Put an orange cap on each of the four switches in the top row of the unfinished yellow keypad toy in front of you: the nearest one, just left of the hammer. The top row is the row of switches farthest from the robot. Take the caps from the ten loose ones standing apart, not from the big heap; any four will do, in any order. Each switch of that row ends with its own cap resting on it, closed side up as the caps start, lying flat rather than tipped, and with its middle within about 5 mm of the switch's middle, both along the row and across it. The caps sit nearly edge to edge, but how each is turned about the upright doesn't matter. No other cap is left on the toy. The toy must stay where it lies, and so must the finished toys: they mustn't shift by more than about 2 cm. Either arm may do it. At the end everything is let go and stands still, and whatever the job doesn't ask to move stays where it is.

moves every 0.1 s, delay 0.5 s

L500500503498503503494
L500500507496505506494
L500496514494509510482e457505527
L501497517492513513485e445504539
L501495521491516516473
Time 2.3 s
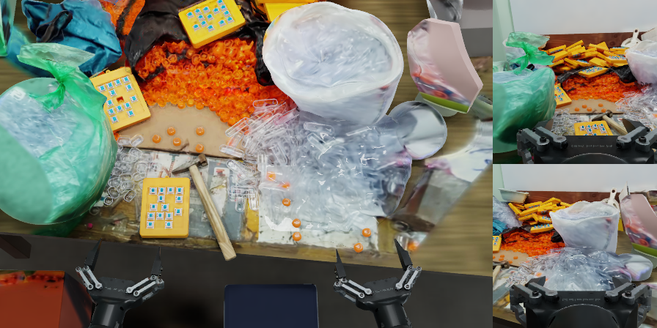C567 R550767325482527595598499519104e572745163 L448767326514526596599499486104e429747164

L500496523489517517481
L500496526489517518471
L500498526490517518480
L497504523489518520471
L496506523488518520480e444397599
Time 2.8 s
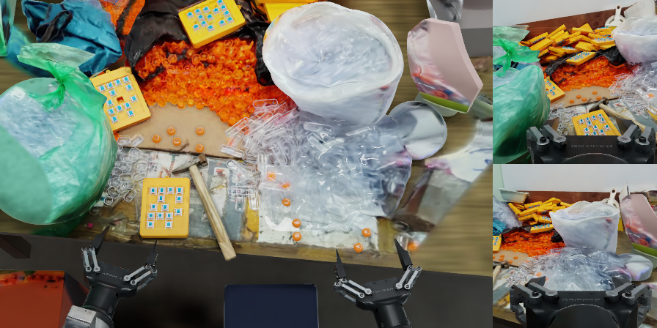C567 R550767325482527595598499519104e572745163 L449769330523541588595512470084e412745177

L494505526488517520480e473403593
L495507527487519521489e492402595
L488508531485521525494e507392601
L479508536483522530500e523386605
L471509542482524534500e538386608
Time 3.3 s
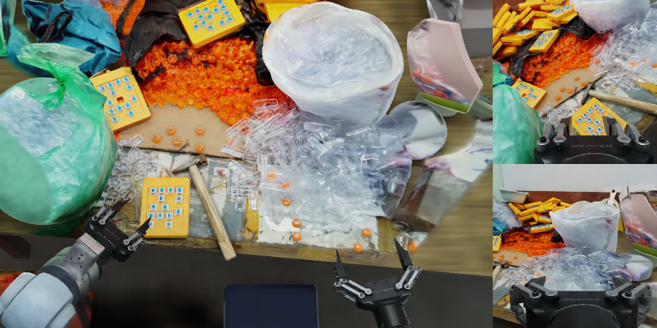C567 R550767325482527595598499519104e572745163 L451770341532565569575527439044e371720218

L461507548482526538500e554388607
L453504553483525540500e569395600
L451498557485523539500e580412587
L463492550492515528500e568445557
L484499530495509515500
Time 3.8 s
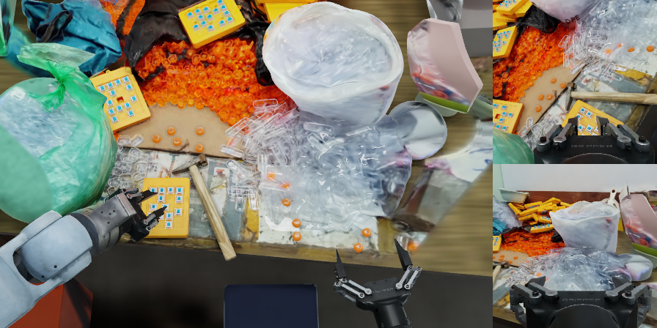C567 R550767325482527595598499519104e572745163 L461775346536580549551527418029e371695250

L492506512496505508500
L497502509498503505500
L497501504499502503500e513493506
L499501502e508493503
L498499502
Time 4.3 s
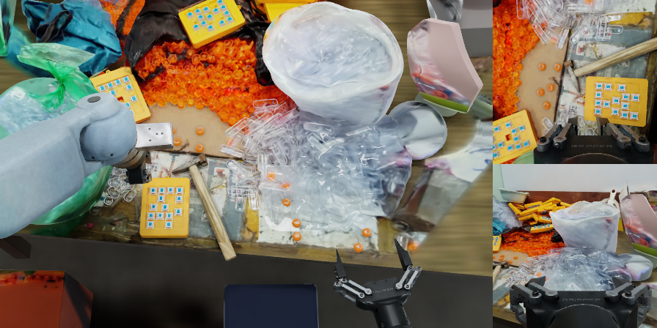C567 R550767325482527595598499519104e572745163 L452779362506598518506518402029e397664285

hold
hold
hold
hold
hold
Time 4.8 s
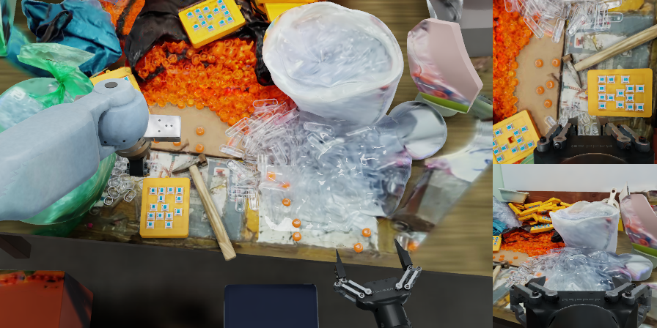C567 R550767325482527595598499519104e572745163 L451780365500599515500515401029e405662291

L500505506499499500500
L500510512
L500518524498497500500
L500522533497496499500
L499524542498495500500
L497525546498494500500
L498522536498495500500
L495518526499495500500
L495511514500497500500
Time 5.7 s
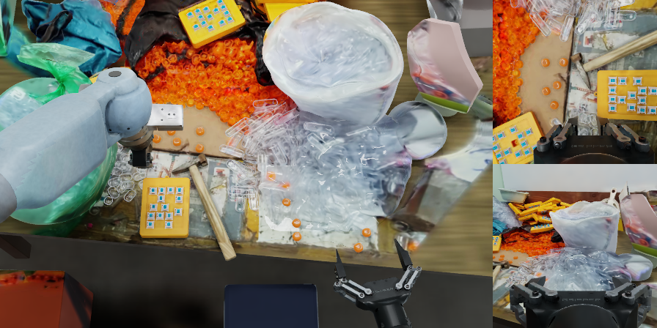C567 R550767325482527595598499519104e572745163 L452784372500599512502512401029e412666294

L496507507
L498504501
L499503499
L499503498
L499503499
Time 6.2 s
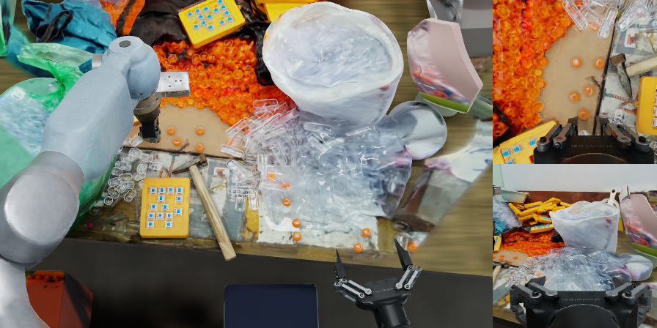C567 R550767325482527595598499519104e572745163 L452794388500600509509509401029e430682302

L499503499
L500502498
L500501498
hold
hold
hold
